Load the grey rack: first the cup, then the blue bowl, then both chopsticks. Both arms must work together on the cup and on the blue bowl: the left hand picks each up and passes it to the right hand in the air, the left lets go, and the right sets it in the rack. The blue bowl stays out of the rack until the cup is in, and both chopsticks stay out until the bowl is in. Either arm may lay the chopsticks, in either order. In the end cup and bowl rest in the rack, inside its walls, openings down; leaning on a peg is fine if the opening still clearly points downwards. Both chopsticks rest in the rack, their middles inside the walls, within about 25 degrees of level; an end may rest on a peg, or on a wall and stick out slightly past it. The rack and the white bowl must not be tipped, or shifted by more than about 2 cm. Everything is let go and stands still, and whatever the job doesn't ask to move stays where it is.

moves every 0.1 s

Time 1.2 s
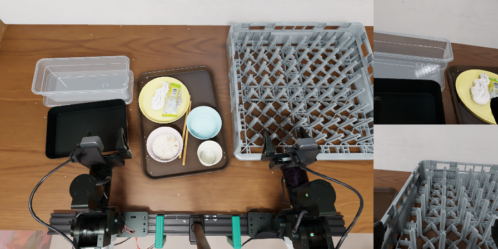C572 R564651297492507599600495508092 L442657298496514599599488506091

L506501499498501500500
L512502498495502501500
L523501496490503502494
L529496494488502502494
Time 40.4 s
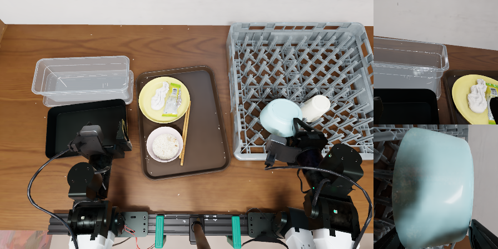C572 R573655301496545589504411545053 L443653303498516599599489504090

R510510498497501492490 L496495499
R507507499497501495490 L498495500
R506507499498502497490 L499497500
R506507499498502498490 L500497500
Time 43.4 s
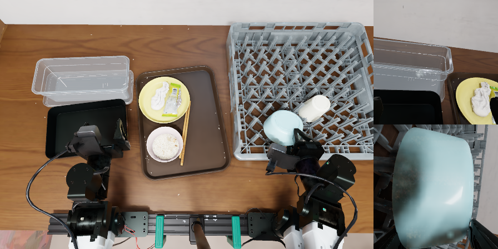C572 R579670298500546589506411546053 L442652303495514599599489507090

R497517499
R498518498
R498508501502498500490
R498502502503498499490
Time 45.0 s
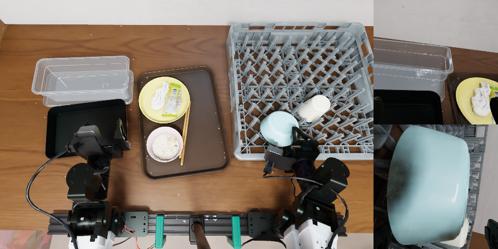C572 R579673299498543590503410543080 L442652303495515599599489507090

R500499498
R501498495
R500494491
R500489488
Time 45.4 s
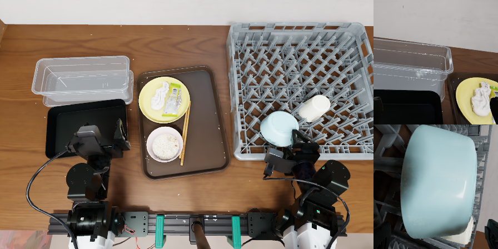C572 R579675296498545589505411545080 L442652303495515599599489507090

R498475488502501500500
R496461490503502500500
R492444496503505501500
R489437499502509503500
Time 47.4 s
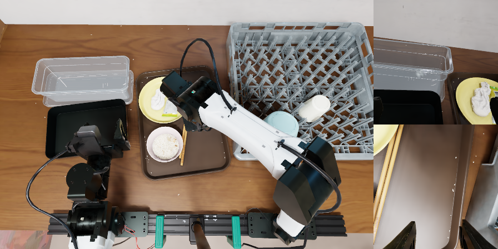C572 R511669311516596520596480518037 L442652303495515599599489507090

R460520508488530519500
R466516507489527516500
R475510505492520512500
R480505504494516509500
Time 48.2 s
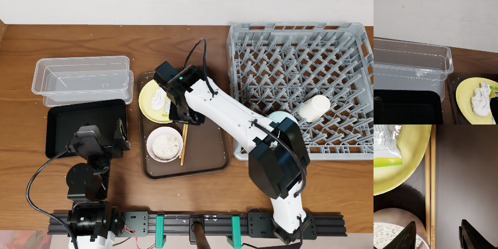C572 R499677313501600503599499490037 L442652303495515599599489507090

R499497504
R498497504
R499497504
R500499503
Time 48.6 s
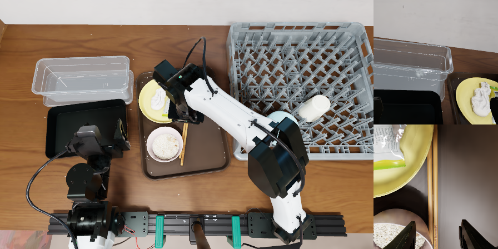C572 R499676313501600503599499488037 L442652303495515599599489507090

hold
hold
hold
hold
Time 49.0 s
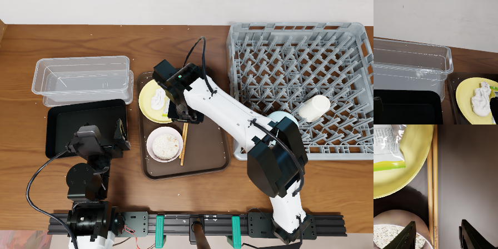C572 R499676314501600503599499488037 L442652303495515599599489507090

hold
hold
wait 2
R502505498
R503510497499500499500
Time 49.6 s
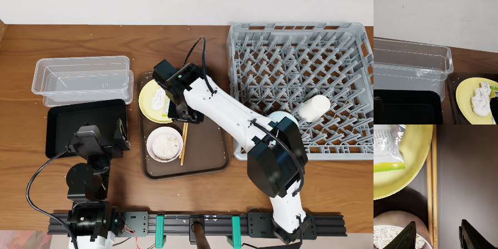C572 R499676314502600504599499488037 L442652303495515599599489507090

R506520494497500497500
R507529493496500497500
R507535493496500497500
R507535493496500497500
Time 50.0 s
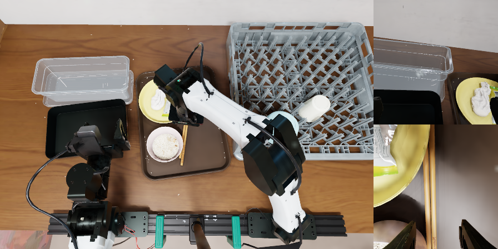C572 R499683314503600503599497488037 L442652303495515599599489507090

R506533493497500498500
R506531494
R506529494
R506527494
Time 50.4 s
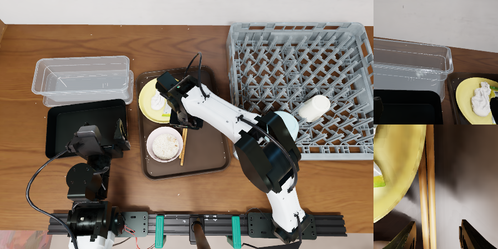C572 R500690314503600502599497487037 L442652303495515599599489507091

R505524494
R505523494
R504519495499499499500
R504516495
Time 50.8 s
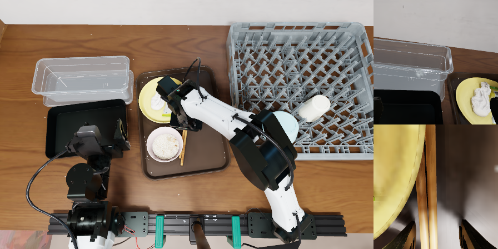C572 R499695314503600503599497487037 L442652303495515599599489507091

R504511494
R505511494
R505511494499499499464
R505511494499499499464
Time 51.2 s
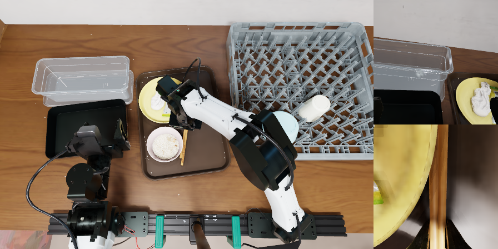C572 R498695315501600504599499487012 L442652303495515599599489507091

R508510491498499497488
R509510491497499497490
R509510491497499497490
R509510491497499497490
R509510491497499497490
R509510491497499497490
R508510491498499497490
R508510491498499497490
R508510491497499497490
R509510491497499497490
R508510491497499497490
R508510491497499497490
R509508491497499497490
R511506491497499497490
R513501491497499497490
R516495491498499497490
R520483491498500498490
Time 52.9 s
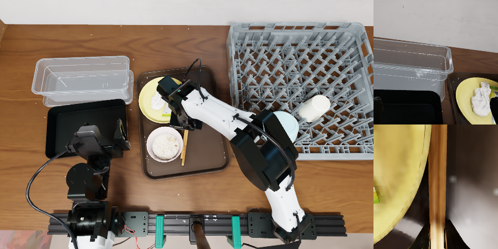C572 R500695314503600503599498487012 L442652303495515599599489507091

R523471491
R524454493501501501490
R522440495504501503490
R529431493507504505490
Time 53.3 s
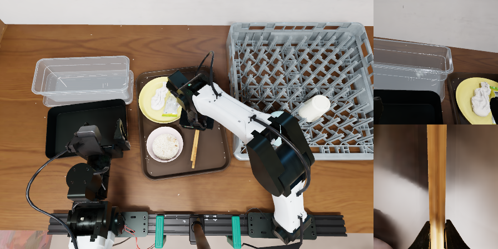C572 R509685311506600499599494484012 L442652303495515599599489507091

R536431491509507506490
R549441486510514505490
R556451483511519505490
R566466480511526504490
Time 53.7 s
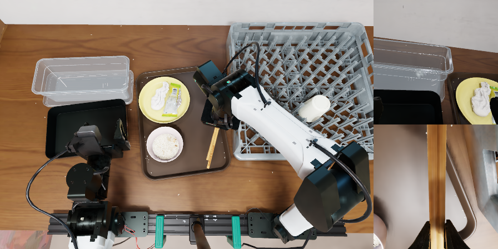C572 R526668307502600507595500469012 L442652303495515599599489507091

R571476479511531504490
R574484479512535505490
R573487480513536506490
R573490479513536507490
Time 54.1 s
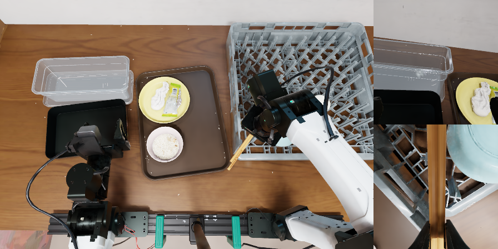C572 R552663300503598517576509436012 L442652303495515599599489507091

R572492479513535508490
R571496478513534509490
R568498478513532511490
R564502479512528512490
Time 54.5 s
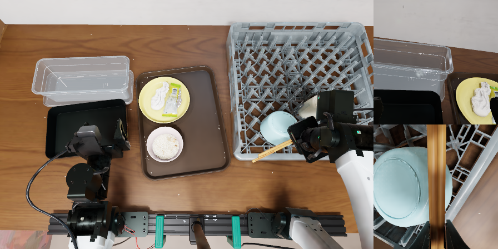C572 R577662294507596527544521413012 L442652303495515599599489507091

R560505481512524512490
R553510483511518511490
R548514485510513510490
R541519490509507508490
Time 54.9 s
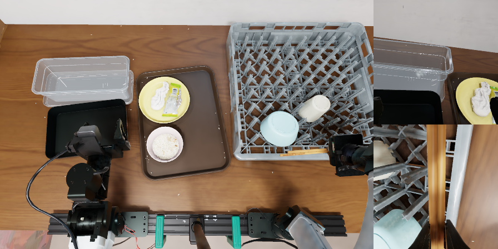C572 R604665286509594534506534406012 L442652303495515599599489507091

R535525493508503507490
R522531500507500507490
R513533505505498506490
R500534511504497506490
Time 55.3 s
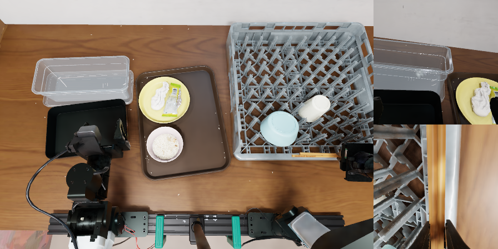C572 R615676285506593537498537407012 L442652303495515599599489507091

R493534514503497504490
R490528516502497503490
R489523517501498503490
R490518517502498503490
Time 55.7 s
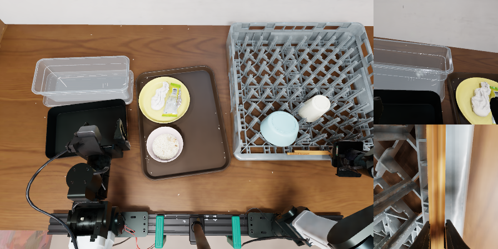C572 R615686290504592538499538408012 L442652303495515599599489507091

R491515516
R491513514
R492511513
R492509510
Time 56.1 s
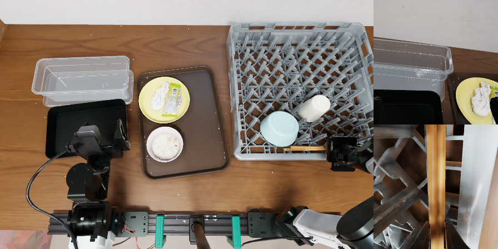C572 R615690294503592539499539408012 L442652303495515599599489507091

R492506507
R493503505
R493502503
R494501502501499500514
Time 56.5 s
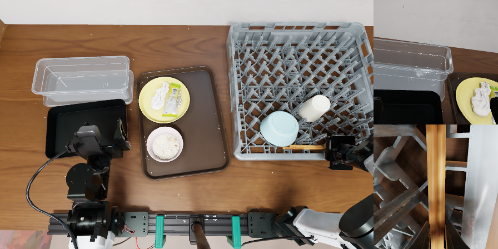C572 R614691295502592539498539408012 L442652303495515599599489507091

R494501502501499500513
R494501502501499500510
R494503499
R494503499
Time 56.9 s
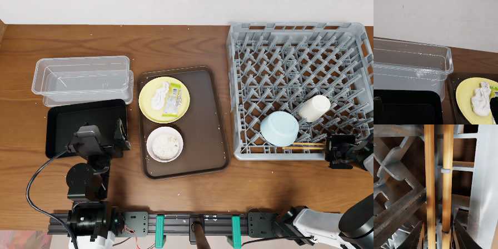C572 R614690296503592540498540408023 L442652303495515599599489507091

R494502499
R494499497
R494496496
R495487494
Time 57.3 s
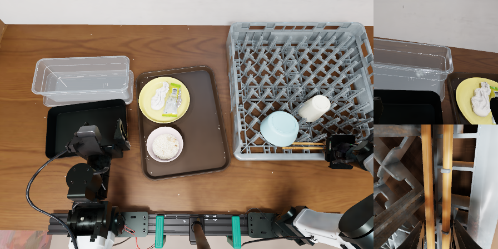C572 R614690295502592539498539408023 L442652303495515599599489507091

R496478492
R501463494503499497510
R507450497506498494510
R512438500507498492528
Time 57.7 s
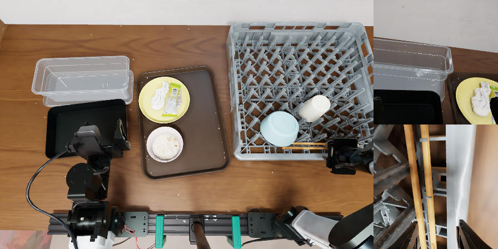C572 R610683290499594535496535406039 L442652303495515599599489507091

R512433501507498493523
R510437503507498493535
R509442504507498494525
R507454504506498495523
